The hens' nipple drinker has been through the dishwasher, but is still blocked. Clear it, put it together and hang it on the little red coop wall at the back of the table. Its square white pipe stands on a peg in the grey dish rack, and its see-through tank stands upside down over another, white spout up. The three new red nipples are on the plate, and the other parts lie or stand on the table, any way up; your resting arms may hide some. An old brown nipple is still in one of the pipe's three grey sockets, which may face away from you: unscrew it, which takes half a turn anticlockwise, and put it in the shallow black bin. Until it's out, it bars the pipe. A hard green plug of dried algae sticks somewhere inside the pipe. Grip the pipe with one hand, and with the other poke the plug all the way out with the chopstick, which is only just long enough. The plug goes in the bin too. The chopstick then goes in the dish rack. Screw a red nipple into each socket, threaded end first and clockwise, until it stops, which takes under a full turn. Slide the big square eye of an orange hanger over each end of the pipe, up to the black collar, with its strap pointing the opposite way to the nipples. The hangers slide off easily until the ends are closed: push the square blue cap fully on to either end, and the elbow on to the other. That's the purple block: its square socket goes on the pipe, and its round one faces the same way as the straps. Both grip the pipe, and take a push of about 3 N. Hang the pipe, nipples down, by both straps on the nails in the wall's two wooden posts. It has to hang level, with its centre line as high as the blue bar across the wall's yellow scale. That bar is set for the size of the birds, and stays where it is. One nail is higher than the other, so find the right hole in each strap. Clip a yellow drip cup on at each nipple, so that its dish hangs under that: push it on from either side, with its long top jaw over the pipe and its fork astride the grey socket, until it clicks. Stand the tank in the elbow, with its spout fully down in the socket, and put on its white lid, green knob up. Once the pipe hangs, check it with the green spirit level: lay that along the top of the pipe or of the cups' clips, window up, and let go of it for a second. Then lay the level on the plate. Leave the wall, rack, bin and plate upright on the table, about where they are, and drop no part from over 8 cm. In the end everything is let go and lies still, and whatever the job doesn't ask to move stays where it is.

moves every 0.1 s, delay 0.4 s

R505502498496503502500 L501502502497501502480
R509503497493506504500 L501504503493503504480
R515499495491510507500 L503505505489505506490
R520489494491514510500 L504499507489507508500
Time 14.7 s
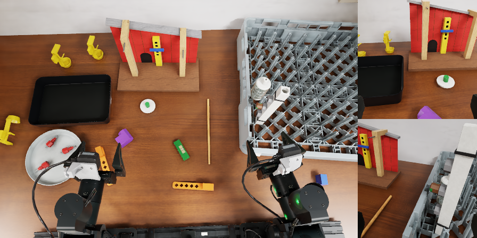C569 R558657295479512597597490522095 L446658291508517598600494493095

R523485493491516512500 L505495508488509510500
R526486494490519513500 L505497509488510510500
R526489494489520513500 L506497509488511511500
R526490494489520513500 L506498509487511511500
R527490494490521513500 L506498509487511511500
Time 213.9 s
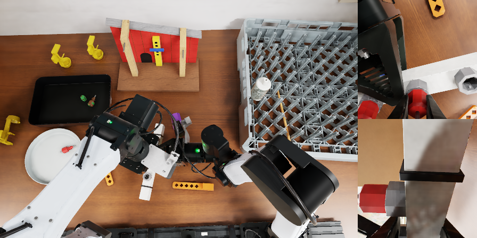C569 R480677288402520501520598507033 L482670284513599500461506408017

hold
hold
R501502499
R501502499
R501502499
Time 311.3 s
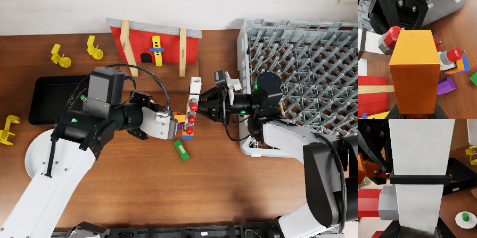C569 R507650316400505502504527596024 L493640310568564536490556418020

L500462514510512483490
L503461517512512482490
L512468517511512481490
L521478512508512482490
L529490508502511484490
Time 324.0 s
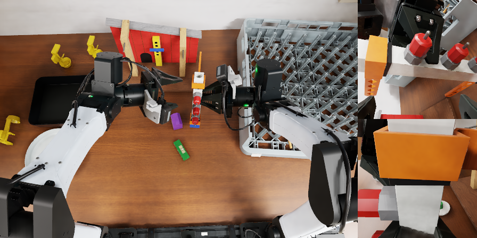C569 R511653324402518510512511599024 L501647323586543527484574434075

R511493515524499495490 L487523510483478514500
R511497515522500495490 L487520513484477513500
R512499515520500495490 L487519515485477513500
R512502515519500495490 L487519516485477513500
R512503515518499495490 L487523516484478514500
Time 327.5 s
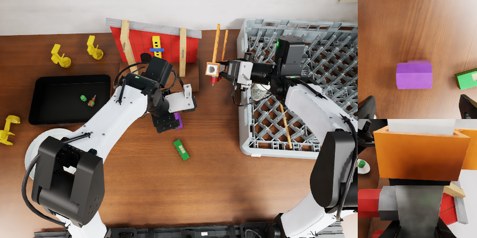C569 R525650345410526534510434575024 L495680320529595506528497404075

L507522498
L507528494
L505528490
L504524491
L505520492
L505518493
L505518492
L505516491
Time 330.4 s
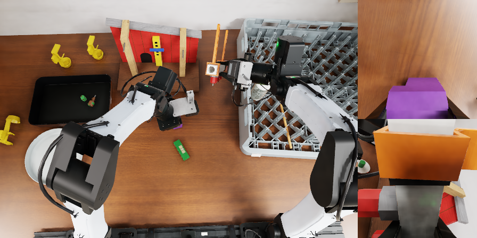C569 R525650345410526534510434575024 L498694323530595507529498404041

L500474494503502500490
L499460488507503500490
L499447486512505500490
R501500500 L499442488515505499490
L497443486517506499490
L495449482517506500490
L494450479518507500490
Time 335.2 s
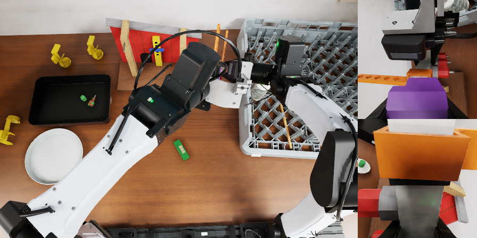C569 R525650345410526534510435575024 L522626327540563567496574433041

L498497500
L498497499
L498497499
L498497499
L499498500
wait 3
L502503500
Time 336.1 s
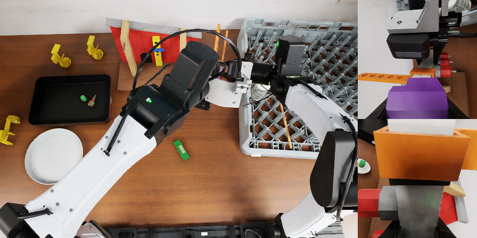C569 R525650345410526534510435575024 L521624326541562567496575433041

L504505500500499499490
L505508502
L505511503
L504516502498498501490
L502519503497498501490
L502520503497499501490
L503522503496499501490
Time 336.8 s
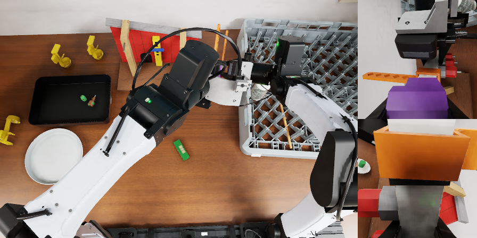C569 R525650345410526534510435575024 L522623327541560569498576435041

L503522502496499502490
L503521502496499502490
L503521502496499502490
L503521502496499502490
L503521502496499502490
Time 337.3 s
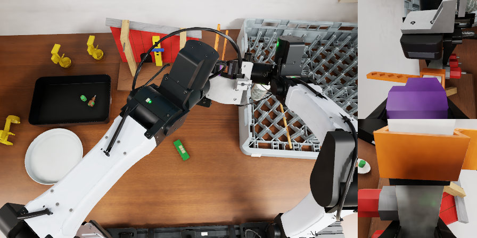C569 R525650345410526534510435575024 L522623328541558570499577436041

L503521502496500502490
L503520502496500502490
L503516501496500501490
L502509500
L501502499
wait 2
L499500501
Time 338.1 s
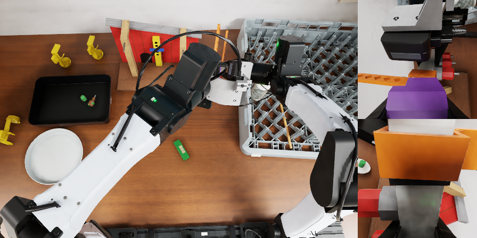C569 R525650345410526534510435575024 L522628329539561569498575434041

L497499503
L496499505
L494498507
L494498508
L493497509
L493496510
R499498499 L494496510
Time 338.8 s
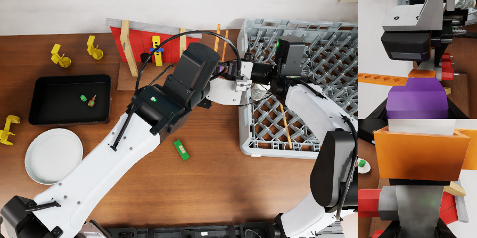C569 R525650345410526534510435575024 L522628329540561568499574433041

R499498498 L494496509
R499498498 L496496507
R499498499 L496495506502499502490
R499498499 L496495506502499502490
R499498499 L495495506502499502490
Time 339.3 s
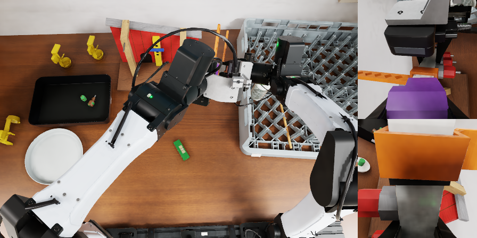C569 R525650346410527535510435575024 L521628330541562567500574432041

L495495505
L495495505
L495495505
L495495505
L495496504
L495496504
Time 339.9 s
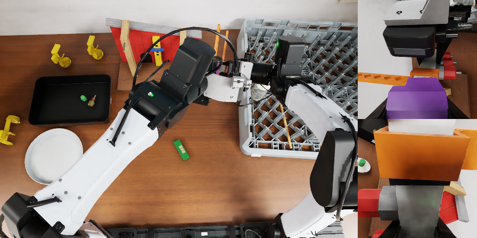C569 R525650346410526534510435575024 L521628331541562567498574432041

L495497504
L496497504500499500490
L496498504498501499490
L497498504494504497490
L497499504492506495490
L498500504490508494490
L499501504488509493490
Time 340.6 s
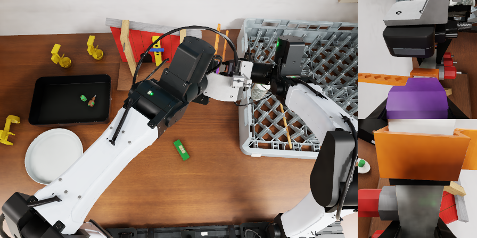C569 R525650346410526535510435575024 L521628331542563565497573432041

L501503504490509494490
L503506504492508494490
L506510506495505496490
L507514508497504497490
R499499497 L507513506498502498490
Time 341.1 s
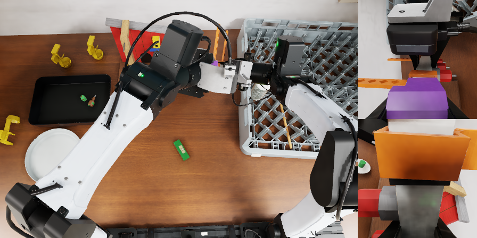C569 R525650346410526534510435576024 L520628332553568551495562422041

R498498496 L508515506498502498490
R497497495501497502490 L507517506
R497497494501497502490 L507519507
R495497493501496502490 L506520507497501500490
R494497491500495502490 L506522507496500500490
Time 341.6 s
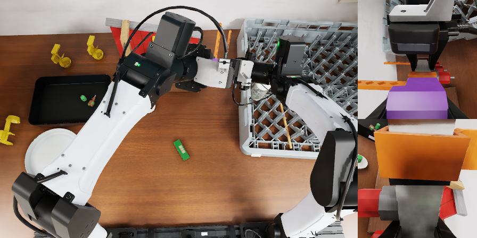C569 R527651347412528538512435575024 L521629335558567547493561421041

R493496490500494503490 L506523507496500500490
R492495490501494503490 L507524508496499500490
R490494489501493504490 L506523507496499500490
R489494488501492504490 L505523505495498501490
R488494487501492504490 L504522504495498501490
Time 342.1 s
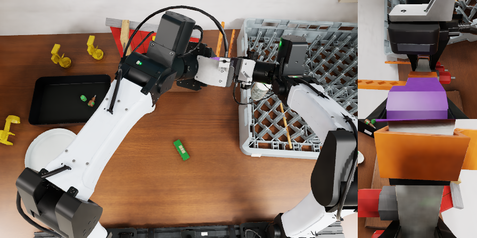C569 R529651349414530541513435575024 L522630336560566546492562422041

R488494487501492504490 L504522504495498501490
R488494487501492504490 L504522504495498501490
R488494487501492504490 L504522504495498501490
R488494487501492504490 L504522504495498501490
R487494487501492504490 L504522504495498501490
R488493487501492504490 L504522504494499501490
R488494487501492504490 L505523504494500501490
R487494486501491504490 L506523503493502501490
R486493485501491505490 L507524502492503501490
R486493485501490505490 L507524501491504501490
R486493485501490505490 L508524500491505502490
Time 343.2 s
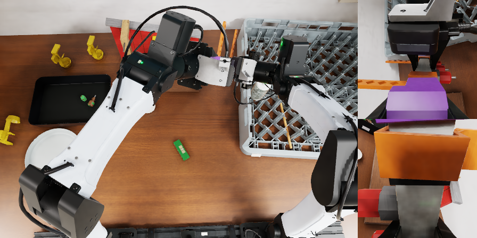C569 R530652349415530542514435575024 L523630337561565546492562422041

R486493485501490505490 L508525499492505502490
R486493485501491504490 L509524498493505502490
R486493485501491504490 L508524497494504501490
R486493485501491504490 L508524497494503501490
R486493485501490504490 L508524497494503501490
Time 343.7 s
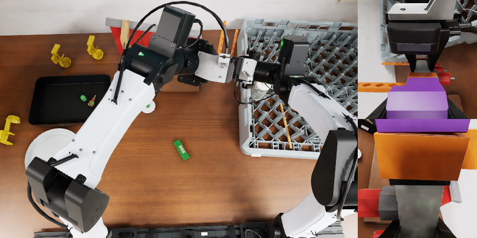C569 R530652349415530543514435575024 L523631338562567541489559420041

R486493485501491504490 L508524497494503501490
R486492486502491504490 L508523497494502502490
R486492486502491504490 L509523497495502502490
R486492486502491504490 L508523497495502502490
R487492486502491504490 L508523497495502502490
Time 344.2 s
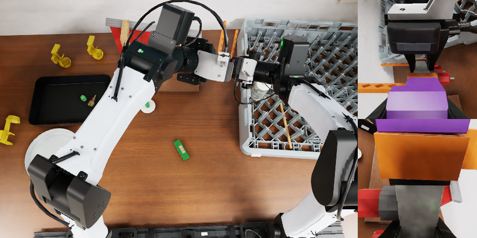C569 R530652349415531542514436575024 L523631338563567539488558419041

R493496493501496502490 L504511498497501501490
R500500501500500500490 L500500500500499500490
L500500500500500500525
L500501500500500500525
L504501497499501499516
R501502503500503498490 L516500487498506497500
R502503504500503498490 L521500484497508496500
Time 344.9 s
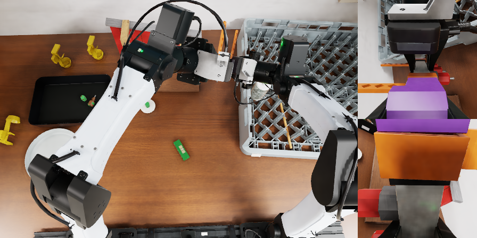C569 R530652349414530542514436575024 L522631339561568540488558419049

R502503504500503498490 L522499483497508495500
R502503504500503498490 L512492480497508495500
R502502503500502498490 L502486477497507496500
R499502502500503498490 L487479474497505497500
R496501501501503498490 L477468472500504496500
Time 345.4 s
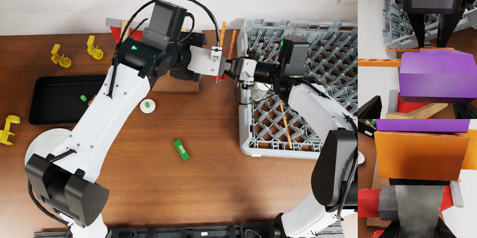C569 R529651348413529540514436575024 L518632343557569545492560420065

R496501500 L479466477502503495500
R490504498503506497490 L473473480502501494500
R486507497504510496490 L470487481500499493500
R477510495505515494490 L463499485499496490500
R474511496506519492490 L460501487500495488500
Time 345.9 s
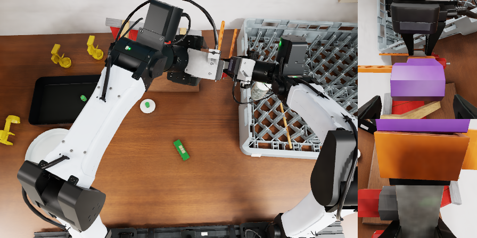C569 R528652350415531543513433573024 L514625337560568542490559420065

R474511500507523491490 L459502485499495486500
R478513503508525490490 L460503485499494485500
R482514505509527489490 L461504485499494485500
R485515506510529489490 L462506484498494484500
R497510507507524492490 L478504485497498488500
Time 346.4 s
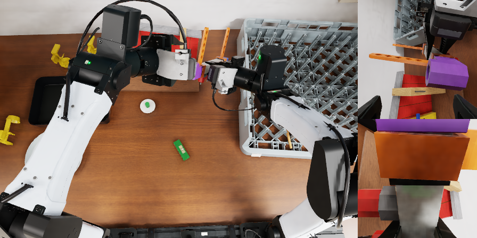C569 R515654348423530557515422561024 L498623336562559551503563423065

R498513509506524492490 L479507485497498488500
R495518509507526491490 L475508486499497487500
R487523508509527489490 L466514486498495485500
R483529505508527487490 L466517486497495485500
R487526508510529486490 L469522485497496485500
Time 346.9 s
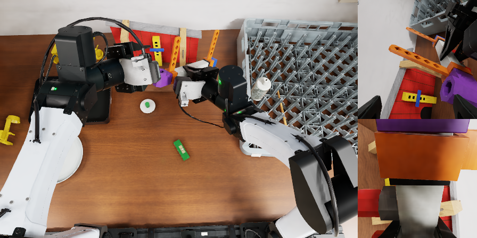C569 R503656347441527576517412545024 L483625336564548560521565427065

R489515512513531487490 L470524485497496485500
R500504513511525491490 L483517485496499488500
R500504511511525490490 L484517485496499488500
R496505510512526490490 L480517487499498487500
R497506508509521491490 L483517487497499489500
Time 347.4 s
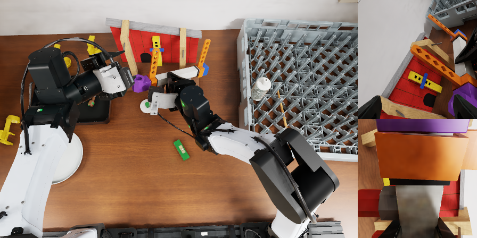C569 R488664346463522590514405529024 L465631336562535570539564434065

R494512503508521489490 L482522487495499488500
R494510504509523489490 L481522489497498488500
R497508505508520491490 L484525489494498489500
R497511504507519490490 L487528490492499488500
R499509507507519491490 L488523491494500489500
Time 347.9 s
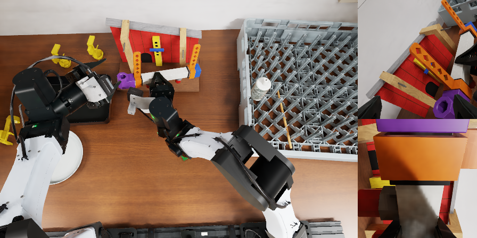C569 R481666347484511598508401513024 L455635335561526575549562439065

R501509508505517492490 L489523491494500490500
R504510508502513492490 L495521490493501492500
R506508510501510494490 L500517491494502493500
R506506513501509496490 L500514491495502494500
R506506512501508497490 L501515492495501495500
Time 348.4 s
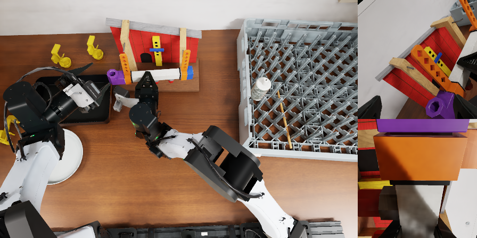C569 R473667349502499600502400499024 L446640334558519579558558444065

R508508512500506497490 L502514492495501495500
R510509512500505498490 L503513492495502496500
R510509513499505498490 L503513492495502496500
R509508514499504498490 L503513492495502496500
R510508513499504498490 L503513493495502496500
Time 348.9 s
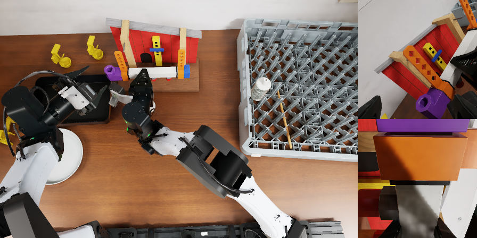C569 R471666352507496600498400497024 L444641334558518580560556443065

R511509511499504499490 L502510494496501497500
R511511509499504498490 L501505496
R510511508499504498490 L501502498
R510511508499504498490
R510510508499504499490
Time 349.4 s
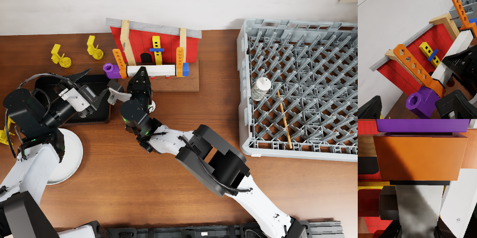C569 R471666354508496600498400496024 L445644332559519578561553441065

R510508506499503499490
R507505504
R504501501
hold
hold
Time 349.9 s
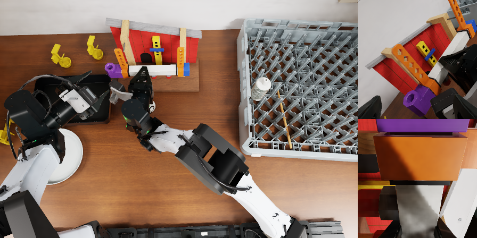C569 R472668355509497600496400497024 L445645332560519578561552440065

hold
hold
hold
R500502501500502500490
R500504504500503500490
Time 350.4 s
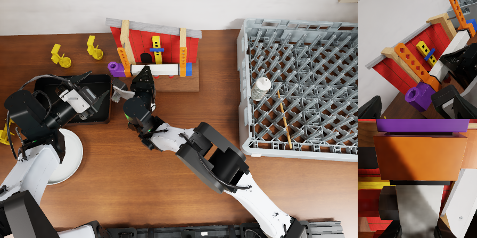C569 R473668356511497599496400497024 L445645332560519578562551440065

R500503504
R500502502
hold
R500497501
R499497501
R499497501
R499498501
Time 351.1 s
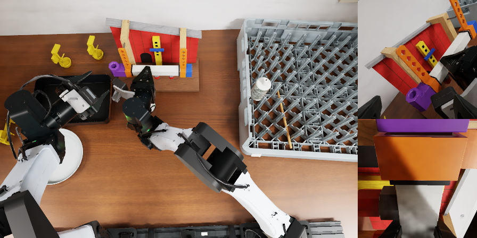C569 R474670356513497599496400498024 L445645332560519578562551440065

hold
hold
hold
hold
R500501502
R500500504
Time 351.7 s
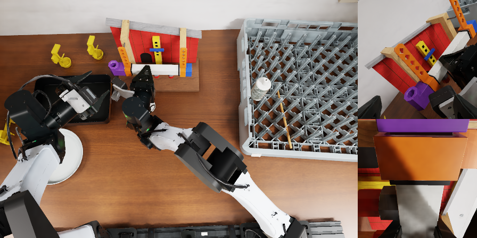C569 R473669357513497599496400497024 L445645332560519578562551440065

R500500505
R500500506
R501500505
R501500503
R501500502
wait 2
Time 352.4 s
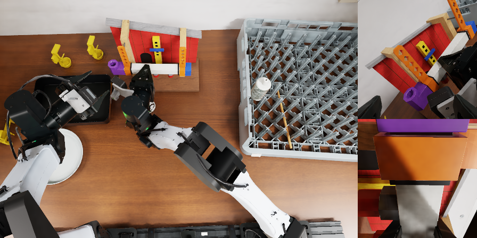C569 R473669358514497599496400497024 L445644332560519578562552440065

hold
hold
hold
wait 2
R499500503
R499501506
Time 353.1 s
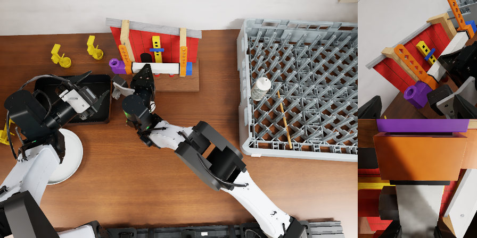C569 R474669358514497599496400497024 L445644332560519578562552440065

R499501506499499500490
R499501507
R499500507
R498499508
R499502507
R499503505
R499502503
R499501502
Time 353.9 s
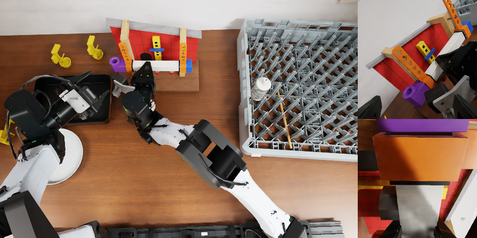C569 R474670361514498599495400498024 L445644332560519578562552440065

R499501502
R499501502
hold
hold
hold
hold
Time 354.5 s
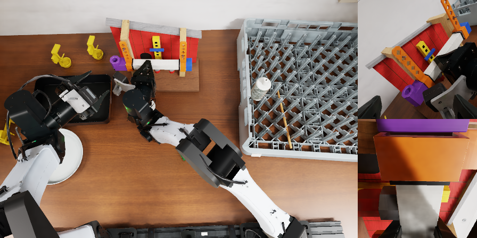C569 R474670362514498599495400498024 L445644332560519578562552440065

R499501501500500501522
R499501501500500501522
R500501501500500501515
R500506499
R500506499
R500506499
R500506499
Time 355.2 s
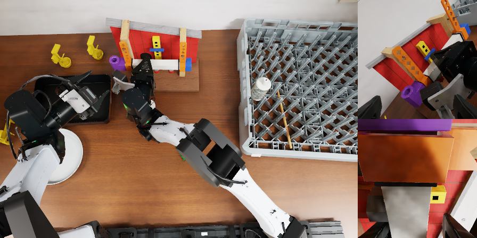C569 R473669363514497599496400497045 L445644332560519578562552440065

R500506499
R499505495
R498505491
R497506480
R498506471
R498501460 L501501501
R496490452499501502500 L502501503499500500500
R507491453494501503500 L499504507496497499479
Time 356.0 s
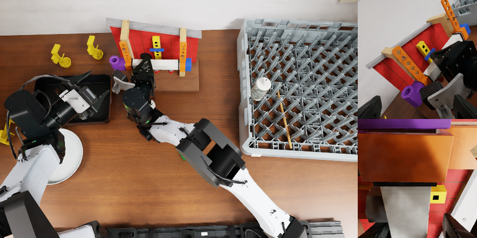C569 R474670362514497599497400498045 L445644332560519578562552440065

R517492459490502505500 L494506512494494499479
R532483474489504511500 L490507519492492498490
R541466488491506519500 L488506525491490498500
R534459495496506522500 L489505524492491498500
R536462499496506523500 L488508525491491498500
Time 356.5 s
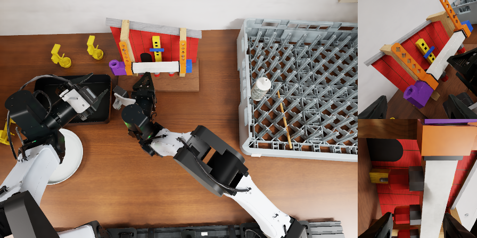C569 R475678348512507599491401508046 L444647332558522579564549440045

R540473499492505521500 L487509526491490497500
R536479498492504518500 L488508524492491498500
R535475499492503520500 L488509524491490497500
R536475498491503519500 L488509526490489497500
R532477497492502517500 L489508525492490497500
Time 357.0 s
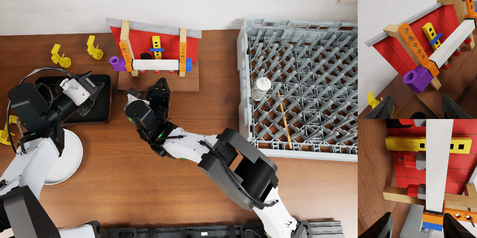C569 R490673344516527595503404527046 L440650339550530581571540442045

R533476498492503517500 L488509525491490498500
R535479496490502516500 L487511526490489497500
R532481496491501515500 L489509524492491498500
R533479497491502516500 L488509525492490497500
R534481496489501515500 L488510525490490497500
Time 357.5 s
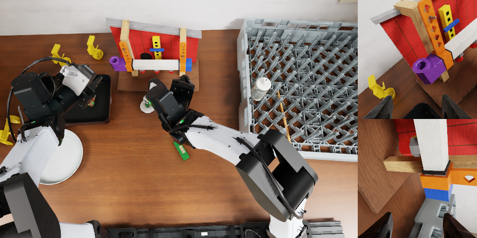C569 R505670345516545588521411542046 L436654345541540582579531446045

R529482496491501514500 L489509524492490497500
R529478498492500515500 L489509525492490498500
R529476498491500515500 L488511525490489497500
R526474500493500514500 L489509524492490497500
R525469503494500515500 L488509525492490498500
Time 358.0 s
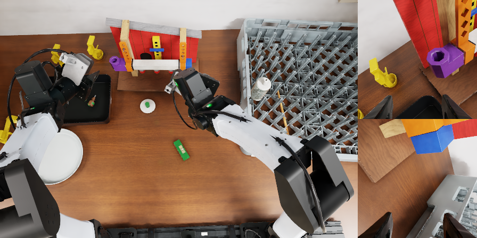C569 R522668345514564576535426557046 L432658352532549581585522452045

R526468501493499515500 L488511525491489497500
R524469502495499514500 L490510524492491498500
R525469503495499514500 L489511524492490497500
R527472501493498514500 L488512526491489497500
R523474502495497512500 L490511524492490498500
